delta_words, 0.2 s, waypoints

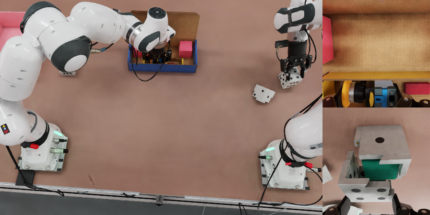R 645 1075 617, 14 71 -69, 98 -1 19, 67. L -4 1145 737, 0 100 0, 100 0 -3, 70. Camera 1166, 1 92 39, 100 -2 0

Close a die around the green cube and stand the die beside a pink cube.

R left 2 down 2 near 1 tipnear 1 close 40 L left 1 up 2 near 1 tipaway 0 close 40
